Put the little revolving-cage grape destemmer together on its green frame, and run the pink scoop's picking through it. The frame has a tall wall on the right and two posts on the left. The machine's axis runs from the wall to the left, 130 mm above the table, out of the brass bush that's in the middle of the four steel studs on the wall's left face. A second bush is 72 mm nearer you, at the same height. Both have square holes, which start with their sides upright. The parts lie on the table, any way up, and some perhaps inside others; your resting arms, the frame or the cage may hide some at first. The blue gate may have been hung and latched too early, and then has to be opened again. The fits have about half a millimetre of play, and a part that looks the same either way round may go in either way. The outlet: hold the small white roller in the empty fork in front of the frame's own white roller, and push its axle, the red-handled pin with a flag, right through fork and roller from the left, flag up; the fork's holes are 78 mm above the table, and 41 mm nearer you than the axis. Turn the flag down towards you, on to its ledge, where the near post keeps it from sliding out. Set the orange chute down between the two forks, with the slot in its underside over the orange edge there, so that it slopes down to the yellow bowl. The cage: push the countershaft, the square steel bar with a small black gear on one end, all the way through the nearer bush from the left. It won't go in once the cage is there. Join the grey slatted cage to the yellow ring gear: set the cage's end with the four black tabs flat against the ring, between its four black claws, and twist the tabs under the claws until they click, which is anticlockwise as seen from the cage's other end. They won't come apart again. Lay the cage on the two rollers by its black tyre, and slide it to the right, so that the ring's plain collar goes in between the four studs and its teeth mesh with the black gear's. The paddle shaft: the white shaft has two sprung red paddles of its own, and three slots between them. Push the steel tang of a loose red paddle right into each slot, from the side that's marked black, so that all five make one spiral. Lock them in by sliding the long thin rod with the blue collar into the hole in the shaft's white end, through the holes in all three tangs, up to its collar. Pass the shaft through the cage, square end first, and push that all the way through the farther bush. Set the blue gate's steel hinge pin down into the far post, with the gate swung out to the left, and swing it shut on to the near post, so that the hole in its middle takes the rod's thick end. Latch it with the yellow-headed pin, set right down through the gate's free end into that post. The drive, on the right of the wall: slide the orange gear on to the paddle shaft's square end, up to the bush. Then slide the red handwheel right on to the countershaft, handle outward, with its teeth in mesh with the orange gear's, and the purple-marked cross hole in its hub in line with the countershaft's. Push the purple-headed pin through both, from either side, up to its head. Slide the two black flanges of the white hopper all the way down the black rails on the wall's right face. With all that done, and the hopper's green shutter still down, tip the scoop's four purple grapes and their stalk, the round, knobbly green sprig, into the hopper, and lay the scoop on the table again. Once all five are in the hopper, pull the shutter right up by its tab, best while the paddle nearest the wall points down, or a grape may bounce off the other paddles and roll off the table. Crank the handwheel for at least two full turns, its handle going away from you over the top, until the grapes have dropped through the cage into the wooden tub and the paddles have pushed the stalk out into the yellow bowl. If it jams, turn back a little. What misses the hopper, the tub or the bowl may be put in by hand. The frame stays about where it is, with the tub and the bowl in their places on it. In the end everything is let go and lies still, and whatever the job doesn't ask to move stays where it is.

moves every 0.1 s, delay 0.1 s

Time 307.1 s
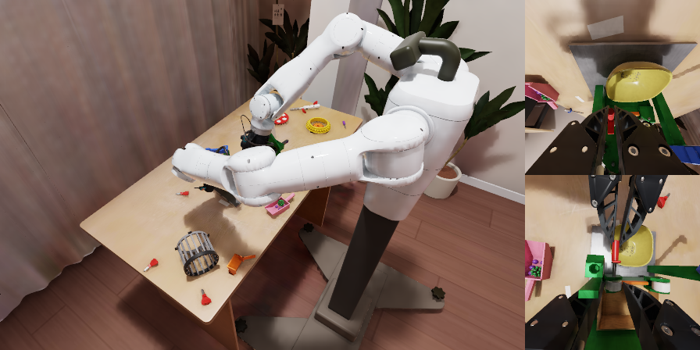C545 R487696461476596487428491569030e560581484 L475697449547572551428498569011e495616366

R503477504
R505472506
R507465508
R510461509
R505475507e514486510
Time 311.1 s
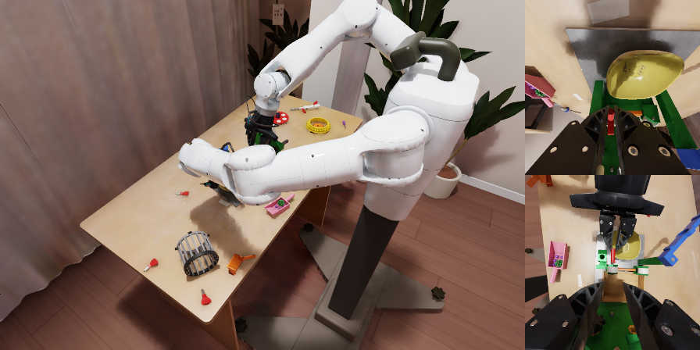C545 R490679464476596487428491569030e567571488 L479697452546574549426500568010e494615366

L499499499
L499499499
L498499499
L498499498
L499499499
hold
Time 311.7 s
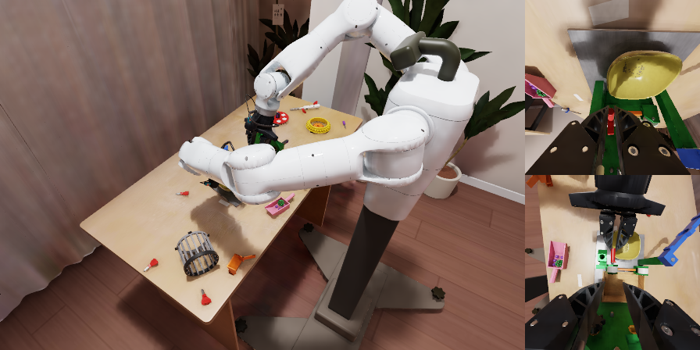C545 R490679464476596487428491569030e567571488 L479696452545575548426501568010e494614366

hold
L502500502499500501490
L504500504497500502490
L505500505497500503490
L500500500500500500490
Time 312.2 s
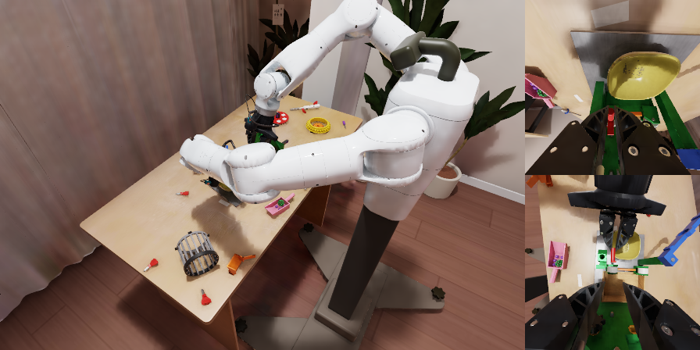C545 R490679464476596487428491569030e567571488 L479696453543578546426501567010e494613365

L500500500500500500490
hold
hold
hold
hold
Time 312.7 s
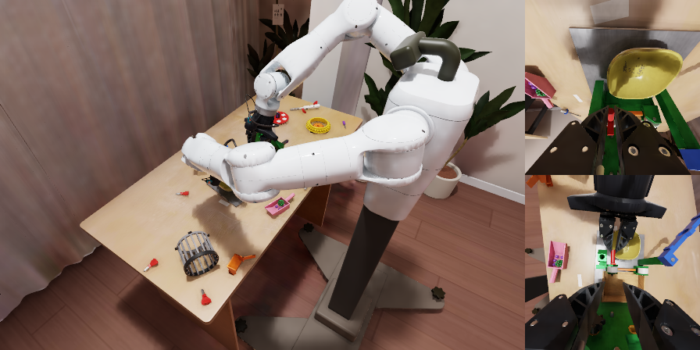C545 R490679464476596487428491569030e567571488 L479696453543578546426501568010e494612364

L499500500505500506490
L499500500511500512490
L500500499513500513490
L500499499513499513490
L500499500514499513490
L501500500514500513490
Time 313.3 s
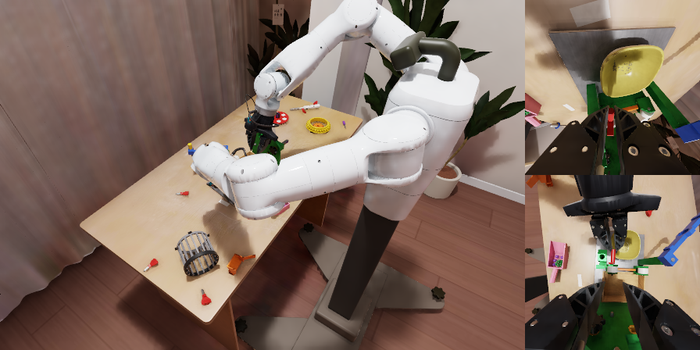C545 R490679464476596487428491569030e567571488 L479697453526575561429472565010e495611352

L501500500513500513490
L501500500513499512490
L501500500513499512490
L501500500513500513490
L501500500513500513490
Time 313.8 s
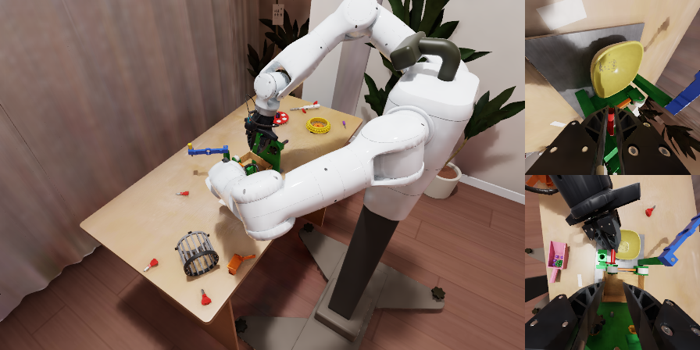C545 R490679464476596487428491569030e567571488 L479696453509562578441441554010e499612342

L501500499513499512490
L501500499514499512490
L500500500514500513490
L500500500513500513490
L500500500511501514490
